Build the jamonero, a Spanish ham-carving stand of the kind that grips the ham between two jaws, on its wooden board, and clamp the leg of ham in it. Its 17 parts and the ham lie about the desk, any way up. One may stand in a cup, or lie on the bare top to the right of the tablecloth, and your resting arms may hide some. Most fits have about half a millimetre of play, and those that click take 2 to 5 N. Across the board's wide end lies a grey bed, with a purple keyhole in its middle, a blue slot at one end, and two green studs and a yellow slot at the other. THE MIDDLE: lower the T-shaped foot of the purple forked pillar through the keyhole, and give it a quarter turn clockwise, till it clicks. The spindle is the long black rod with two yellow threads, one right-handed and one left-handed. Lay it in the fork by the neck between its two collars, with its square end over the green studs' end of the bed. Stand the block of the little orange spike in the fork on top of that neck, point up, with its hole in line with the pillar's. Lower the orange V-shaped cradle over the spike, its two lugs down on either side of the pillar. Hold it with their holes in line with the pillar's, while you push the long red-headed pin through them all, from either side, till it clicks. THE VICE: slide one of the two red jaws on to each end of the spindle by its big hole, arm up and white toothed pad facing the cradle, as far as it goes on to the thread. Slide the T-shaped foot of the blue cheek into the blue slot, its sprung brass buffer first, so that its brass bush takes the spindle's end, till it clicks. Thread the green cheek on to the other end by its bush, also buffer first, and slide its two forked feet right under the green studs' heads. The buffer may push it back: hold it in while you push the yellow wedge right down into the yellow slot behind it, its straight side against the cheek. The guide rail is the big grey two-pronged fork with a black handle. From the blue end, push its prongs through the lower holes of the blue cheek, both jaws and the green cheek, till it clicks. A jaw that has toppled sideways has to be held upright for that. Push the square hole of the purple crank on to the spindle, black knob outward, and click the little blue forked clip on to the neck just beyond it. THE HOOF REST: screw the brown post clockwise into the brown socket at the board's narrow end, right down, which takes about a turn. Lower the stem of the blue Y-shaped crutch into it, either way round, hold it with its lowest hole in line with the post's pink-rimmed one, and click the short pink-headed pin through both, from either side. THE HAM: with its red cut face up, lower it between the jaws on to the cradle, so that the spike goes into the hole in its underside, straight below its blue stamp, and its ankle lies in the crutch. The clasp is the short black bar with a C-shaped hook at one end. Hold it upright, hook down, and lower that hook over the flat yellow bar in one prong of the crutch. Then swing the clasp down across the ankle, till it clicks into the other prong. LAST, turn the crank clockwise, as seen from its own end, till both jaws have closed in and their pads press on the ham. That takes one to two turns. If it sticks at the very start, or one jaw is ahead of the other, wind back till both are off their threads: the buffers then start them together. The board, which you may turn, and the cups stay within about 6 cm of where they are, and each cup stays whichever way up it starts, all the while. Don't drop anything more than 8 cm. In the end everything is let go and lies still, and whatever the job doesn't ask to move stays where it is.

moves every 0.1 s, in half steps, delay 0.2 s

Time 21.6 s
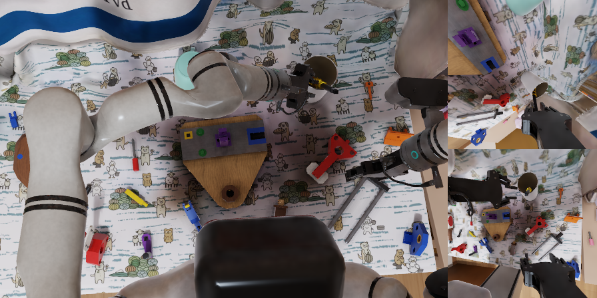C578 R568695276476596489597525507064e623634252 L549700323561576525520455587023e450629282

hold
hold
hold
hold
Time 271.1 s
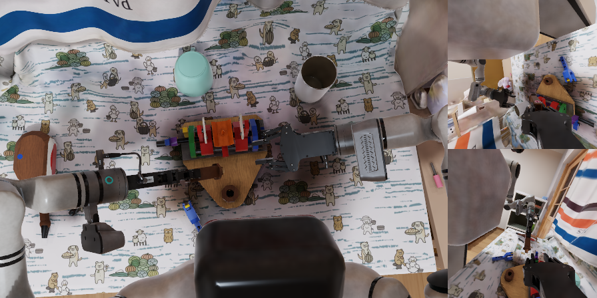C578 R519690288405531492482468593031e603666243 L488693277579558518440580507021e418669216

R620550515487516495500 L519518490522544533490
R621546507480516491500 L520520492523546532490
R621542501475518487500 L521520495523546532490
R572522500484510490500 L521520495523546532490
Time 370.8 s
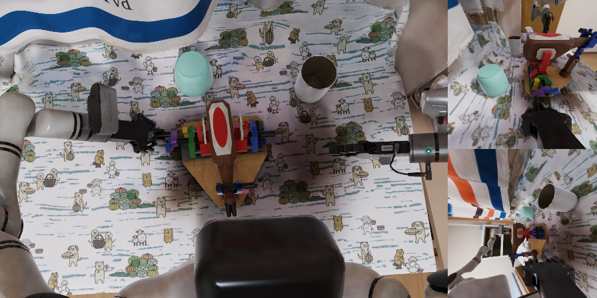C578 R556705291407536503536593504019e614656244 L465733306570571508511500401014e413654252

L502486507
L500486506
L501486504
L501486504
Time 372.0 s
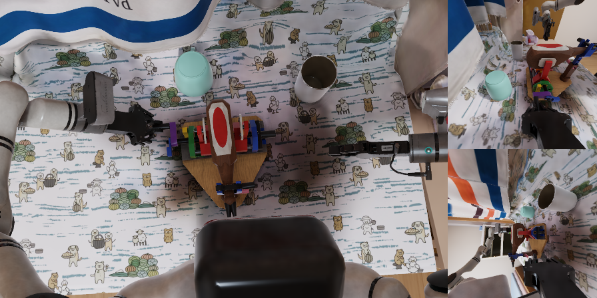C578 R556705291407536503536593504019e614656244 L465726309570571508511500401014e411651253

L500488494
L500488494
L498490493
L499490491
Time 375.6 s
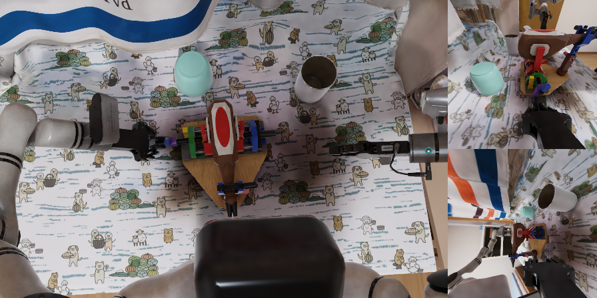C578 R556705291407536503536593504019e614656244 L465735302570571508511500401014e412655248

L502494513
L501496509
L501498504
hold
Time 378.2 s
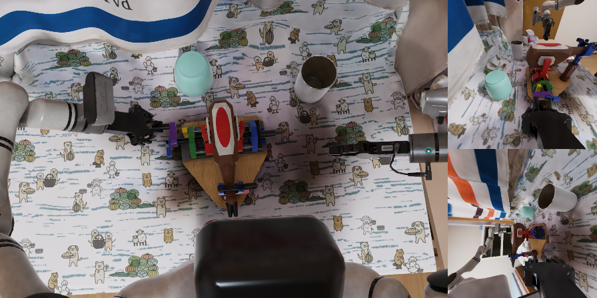C578 R556705291407536503536593504019e614656244 L465726309570571508511500401014e411651253

L500484494
L500486494
L501488492
L501486490
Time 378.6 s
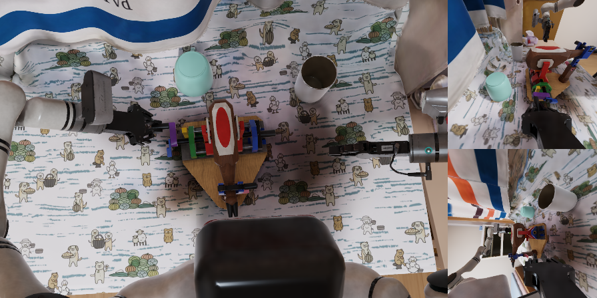C578 R556705291407536503536593504019e614656244 L465724309570571508511500401014e410650252

L501488490
L501488490
L500488487
L500490487
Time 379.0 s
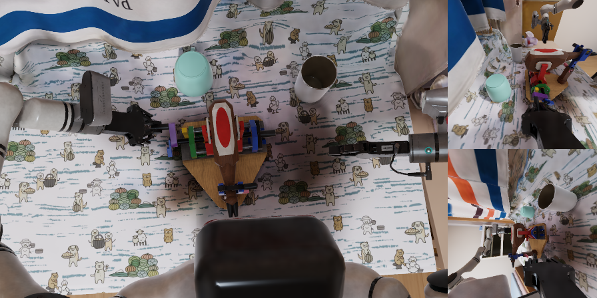C578 R556705291407536503536593504019e614656244 L465721308570571509512501401014e408649250

L500492487
L501492485
L501492485
L502492484
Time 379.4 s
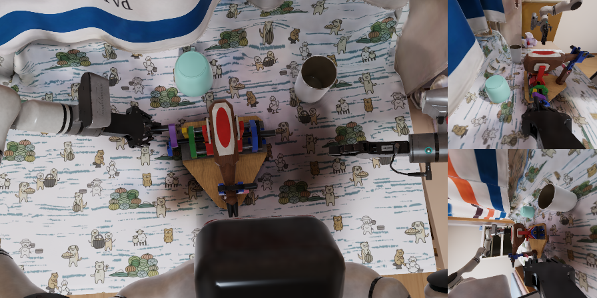C578 R556705291407536503536593504019e614656244 L465720306570571509512501401014e406649248

L500492481
L500494481
L500496481
L500496481
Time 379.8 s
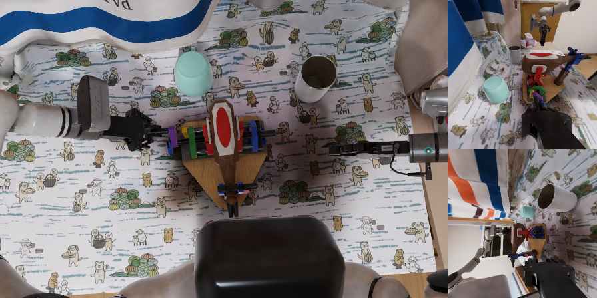C578 R556705291407536503536593504019e614656244 L465718304570570509512501401014e405648246

L500496481
L501498485
L500500489
L501502492
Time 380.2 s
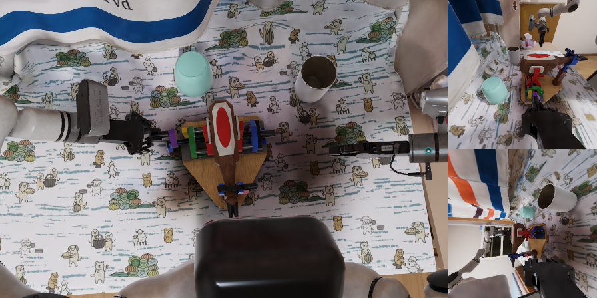C578 R556705291407536503536593504019e614656244 L465717302570570509512501401013e403648243

L501502492
L501500492
L501500492
L501502492
L501502492
L499500497500502500515
L499500502500500500515
L500500500500500500513
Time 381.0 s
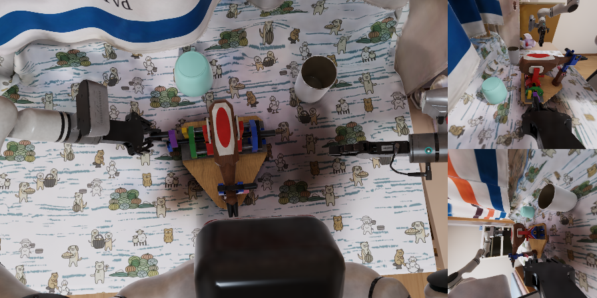C578 R556705291407536503536593504019e614656244 L465717302570570509512501401013e403648243

hold
hold
hold
hold
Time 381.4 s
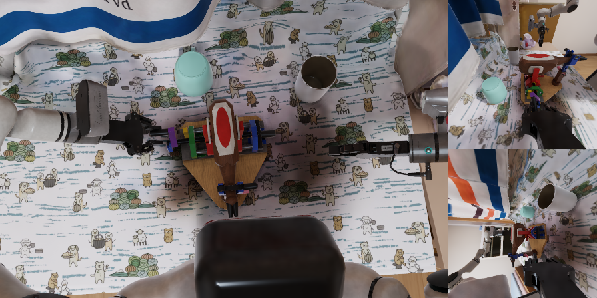C578 R556705291407536503536593504019e614656244 L465717302571570509512501401027e403648243

L499502496
L501502490
L500502487497500501500
L498502487
L497502484
L497504484
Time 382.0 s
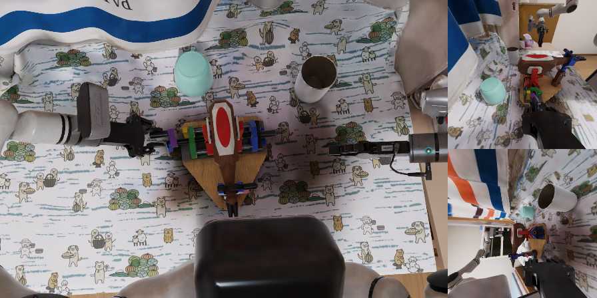C578 R556705291407536503536593504019e614656244 L466717301571570509512501401028e403648242

L498504482
L499504480
L500504477
L499504474
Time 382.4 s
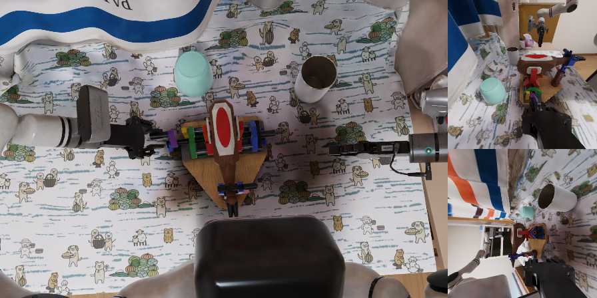C578 R556705291407536503536593504019e614656244 L466717300570570510513502401029e402648240

L500500500500500500500
L500500500
hold
L499500496
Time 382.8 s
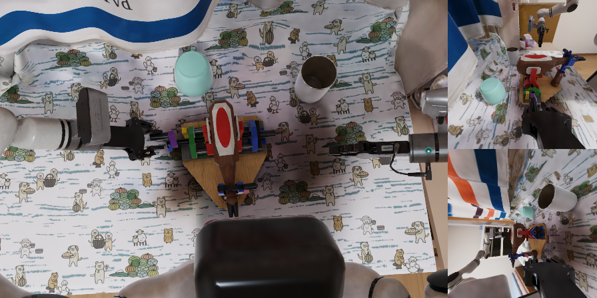C578 R556705291407536503536593504019e614656244 L466717300570570511513503401029e402648239

L499500496
L499500496
L495498502
L492494512
L478480507
L470466500
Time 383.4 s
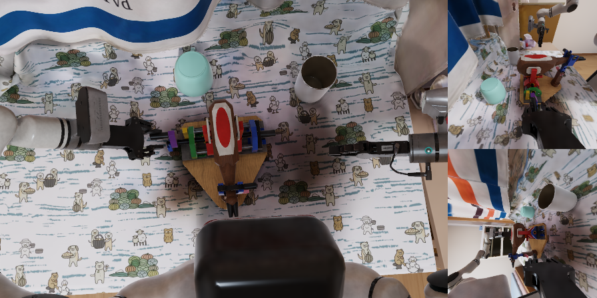C578 R556705291407536503536593504019e614656244 L466716300570570511513502401029e402648239

L462464476501500496500
L464466459503498492500
L474484465
L484490467499498496500
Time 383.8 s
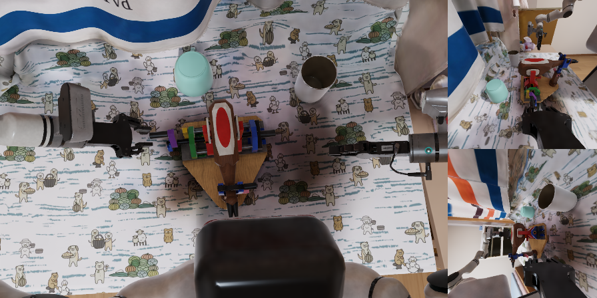C578 R556705291407536503536593504019e614656244 L461711300571569511512504401029e400645239

L490490462501500492500
L488494462501498492500
L492496469500498494500
L494496475
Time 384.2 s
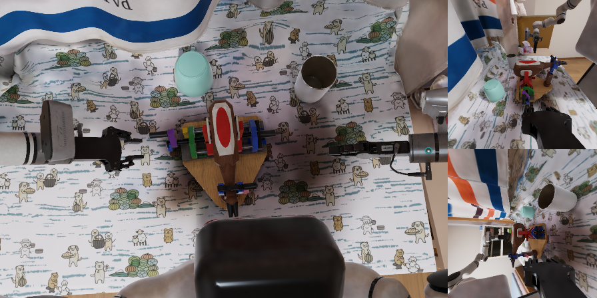C578 R556705291407536503536593504019e614656244 L457707292575565513514504401029e397645229

L495496479501500496500
L495496483
L495496483
L497496484499500497500
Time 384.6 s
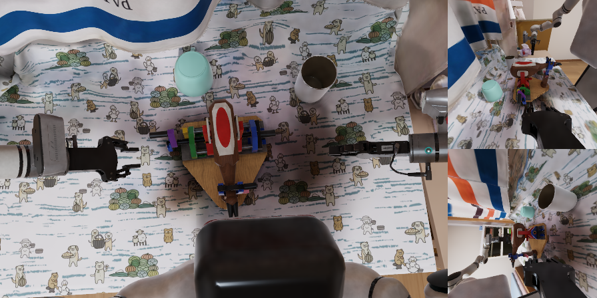C578 R556705291407536503536593504019e614656244 L456707287577563514514505401029e396645224

L497498486499500496500e504508484
L498498489
L499500491
L499500496
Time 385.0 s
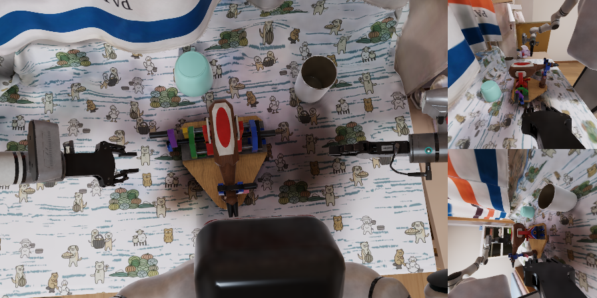C578 R556705291407536503536593504019e614656244 L455706285578561515515505401029e396645222

hold
hold
hold
hold
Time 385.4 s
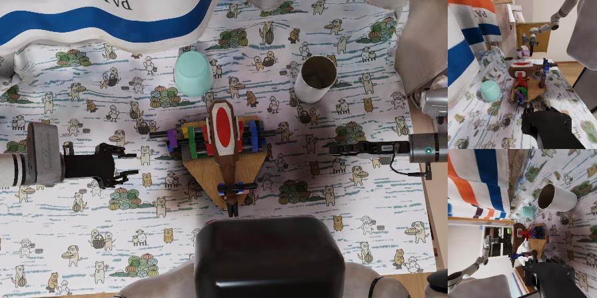C578 R556705291407536503536593504019e614656244 L455706284578561515515505401029e397646221

hold
hold
hold
hold
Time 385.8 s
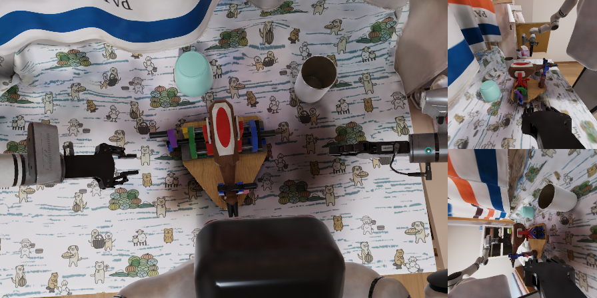C578 R556705291407536503536593504019e614656244 L455706284578561514515505401029e397646221

hold
hold
hold
hold
